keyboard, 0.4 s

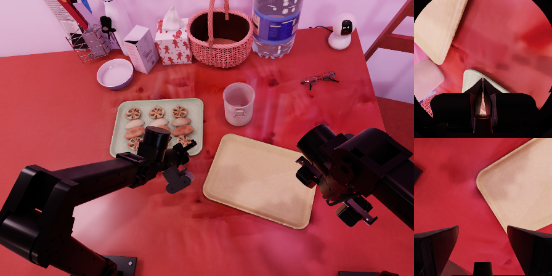R 205 609 179, 10 99 7, -62 0 78, 65. L -131 749 365, 39 78 48, -81 54 -22, 1. Camera 778, -8 87 49, 100 9 0

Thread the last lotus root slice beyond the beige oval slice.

L> s1 x1
